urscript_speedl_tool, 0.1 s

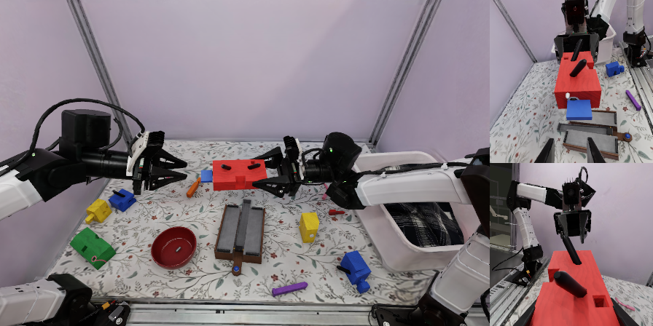R 24 361 396, -99 -9 -12, -10 -22 97, 60. L -144 340 381, 93 31 19, 10 27 -96, 30. Camera 649, 0 64 77, 100 1 0

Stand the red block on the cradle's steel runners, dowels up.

speedl(in_tool([-0.045, -0.018, 0.016, 0.00, -0.08, 0.04]), a=5) # right
rq_move(202) # right
speedl(in_tool([-0.005, 0.001, -0.021, -0.03, -0.01, -0.01]), a=5) # left
rq_move(174) # left
